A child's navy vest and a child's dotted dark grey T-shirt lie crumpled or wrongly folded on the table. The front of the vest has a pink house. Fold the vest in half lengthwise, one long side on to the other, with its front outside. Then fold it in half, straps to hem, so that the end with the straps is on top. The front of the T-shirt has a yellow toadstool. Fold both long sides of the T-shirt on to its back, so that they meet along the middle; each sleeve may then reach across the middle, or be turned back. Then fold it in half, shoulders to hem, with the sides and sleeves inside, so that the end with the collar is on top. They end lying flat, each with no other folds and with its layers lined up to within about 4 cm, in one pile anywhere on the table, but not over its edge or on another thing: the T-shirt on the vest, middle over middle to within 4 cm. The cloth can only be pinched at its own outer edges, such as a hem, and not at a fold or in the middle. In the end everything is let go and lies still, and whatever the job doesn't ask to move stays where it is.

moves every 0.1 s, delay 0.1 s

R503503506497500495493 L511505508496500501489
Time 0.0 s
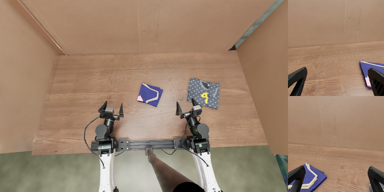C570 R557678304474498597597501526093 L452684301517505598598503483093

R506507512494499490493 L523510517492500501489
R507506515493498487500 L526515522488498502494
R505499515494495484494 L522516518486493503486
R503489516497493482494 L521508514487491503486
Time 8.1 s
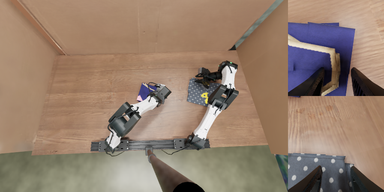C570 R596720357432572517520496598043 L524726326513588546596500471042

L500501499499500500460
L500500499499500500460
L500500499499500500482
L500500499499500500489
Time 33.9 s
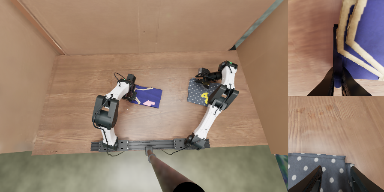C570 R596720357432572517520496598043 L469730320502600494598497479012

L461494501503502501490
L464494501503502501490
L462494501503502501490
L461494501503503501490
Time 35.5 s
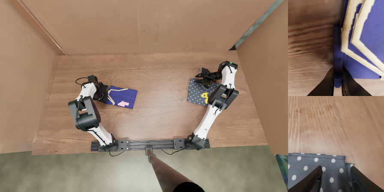C570 R596720357432572517520496598043 L420730318504600495598495482012

L459493509503502503490
L471493508503502503490
L476494508502502503490
L478494507502502503490
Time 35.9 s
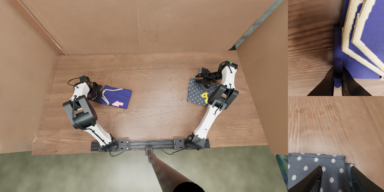C570 R596720357432572517520496598043 L410730318504600496598495481012

L476494507502501503490
L478495507503501503490
L480495507502500503490
L483495506502500503490
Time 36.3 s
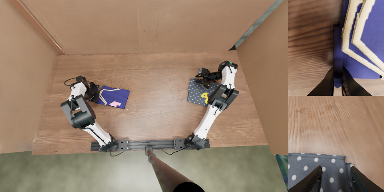C570 R596720357432572517520496598043 L405730319504600496598495480012

L483495506502500503490
L483495506502500503490
L483495506502500503490
L486495506502500503490
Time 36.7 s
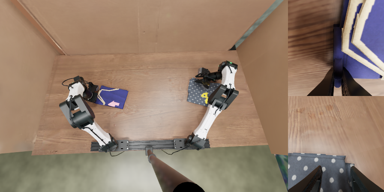C570 R596720357432572517520496598043 L402730318504600496598495479011

L489495505502500503490
L491495506501499503490
L491495506501499503490
L492495506502499503490
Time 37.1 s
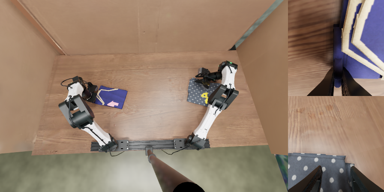C570 R596720357432572517520496598043 L401730318505600496598495479011

L492495506502499503490
L492495506502499503490
L493496505502499503490
L495496504
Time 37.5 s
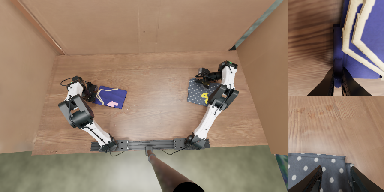C570 R596720357432572517520496598043 L400730319504600496598495479011

L496496504
L497496504
L498496503
L500497503
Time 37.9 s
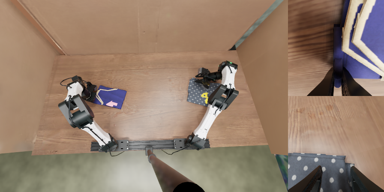C570 R596720357432572517520496598043 L399730319502600496598497479011

L501497502
L501497502
L501497502
L501497502
L501497502
L501497502
L500498501
L500498501
L501498501
L501498501
L500498501
L500498501
L500498501
L500498501
L501498501
L501498501500500500529
L500498501500500500529
L501498500500500500520
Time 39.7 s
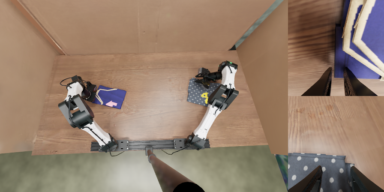C570 R596720357432572517520496598043 L398730320501600497598498480029

L502500499
L502500498
L502501498
L502486498
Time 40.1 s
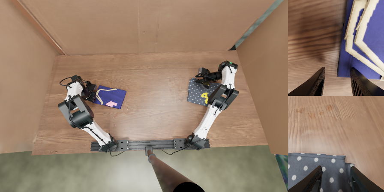C570 R596720357432572517520496598043 L398729320501600497598498480039

L502471498
L503459491
L504455484503501501500
L508459472
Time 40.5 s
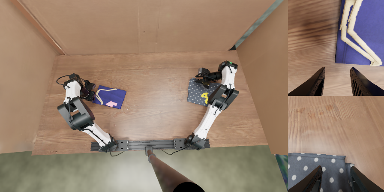C570 R596720357432572517520496598043 L399720318501600497598498480039

L510467463
L513473455497501498500
L515475454496502497500
L510487469496502498500
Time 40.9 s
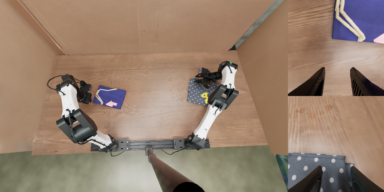C570 R596720357432572517520496598043 L401704308499600500598501482039

L507500483497503498500
L505511490495503497500
L505514490494503496500
L504513491495502497500
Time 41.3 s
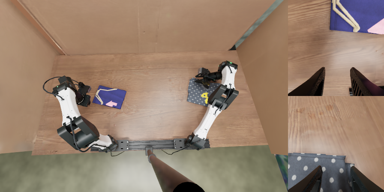C570 R596720357432572517520496598043 L403699304498600502598502481039

L504513492495502497500
L503511493496502497500
L502508496497501498500
L501507497
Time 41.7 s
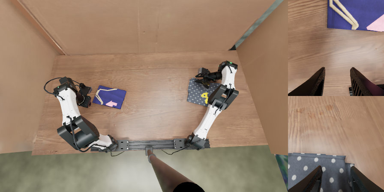C570 R596720357432572517520496598043 L403700302500600499598500480039

L501506499
L500504499
hold
hold
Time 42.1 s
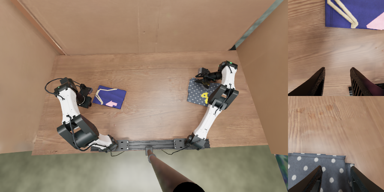C570 R596720357432572517520496598043 L404702302501600498598498479039

hold
hold
R505505505502499498489
R509510509504498497489
R512512511505498496494
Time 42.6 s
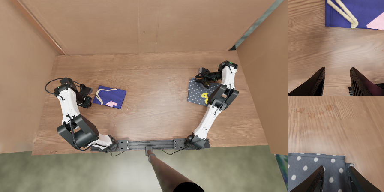C570 R596720358433572517520495598035 L404702302501600497598498480039

R512515509505498495494
R511513507504498495494
R510510505503498496500
R508511504503498497500
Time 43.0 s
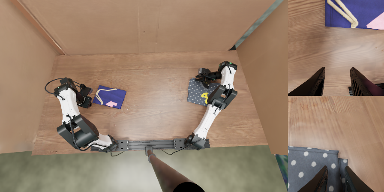C570 R599724360435573520518490598026 L404702302501600497598498480039

R507509503502498497500
R506509502
R505511502
R503512501
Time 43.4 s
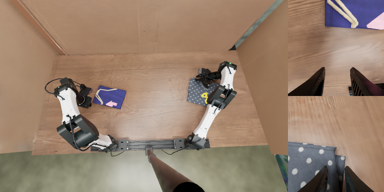C570 R600726361436574520517488598026 L404702302501600497598498480039

R503509500
R502507499
R501507497
R501507497
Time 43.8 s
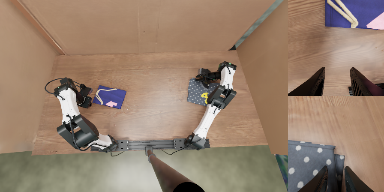C570 R601727362436574521517487598026 L404702302501600497598498480039

R501507497
R501507497
R501507497
R501506497
R500505498
R500503499
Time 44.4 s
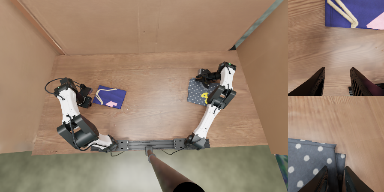C570 R601728361437575520516487598026 L404702302501600497598498480039

hold
hold
hold
hold
R500499500500500500474
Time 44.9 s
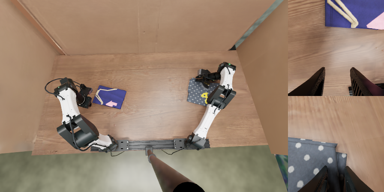C570 R601729361437575520516488598026 L404702302501600497598498480039

R500499500500500500474
R500499500501500500488
R500499501501500500488
R500499499500500500488
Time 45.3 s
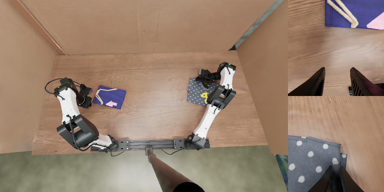C570 R601729361436574520516488598012 L404702302501600497598498480039

hold
hold
hold
hold
hold
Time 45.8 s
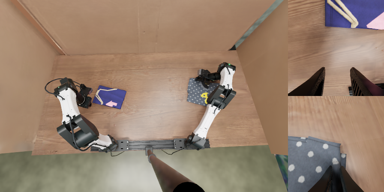C570 R601729361436574520516488598012 L404702302501600497598498480039

hold
R501496502
R501496502
R501496502
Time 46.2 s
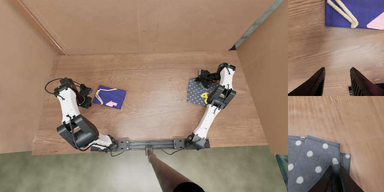C570 R600730361436574519516489598012 L404702302501600497598498480039

R504479497502509499490
R506462492502517499490
R507446486499524501490
R507435484497527504490
R506434487496528506490
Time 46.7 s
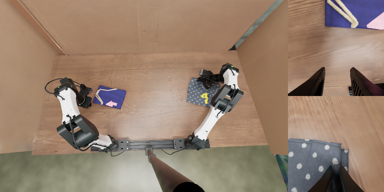C570 R603722358443576530529485594012 L404702302501600497598498480039

R504438487494528507490
R504441484494529509490
R506441481496529510490
R509439477502528509490
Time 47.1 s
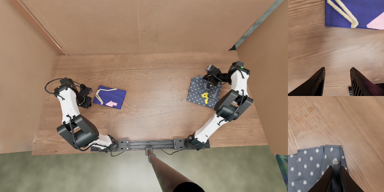C570 R606703353451577541554490583012 L404702302501600497598498480039

R510438474507527508490
R508440472510525505490
R506442473513523503490
R504446474514521501490
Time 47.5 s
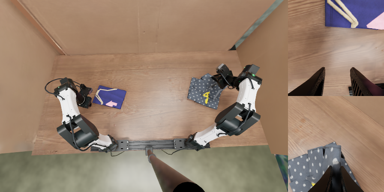C570 R611686345466572560575483564012 L404702302501600497598498480039

R504450474513520500490
R505454475512520499490
R506457476512520497490
R507459476512520496490
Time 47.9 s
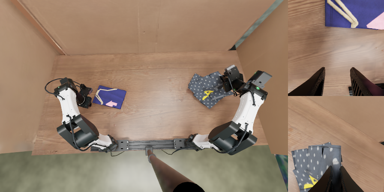C570 R614670337486563577585468542012 L404702302501600497598498480039

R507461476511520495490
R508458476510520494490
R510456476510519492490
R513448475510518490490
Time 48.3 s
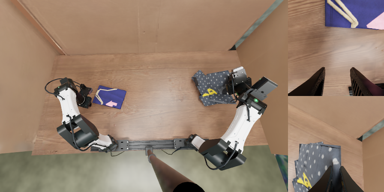C570 R617656330509552585587454520012 L404702302501600497598498480039

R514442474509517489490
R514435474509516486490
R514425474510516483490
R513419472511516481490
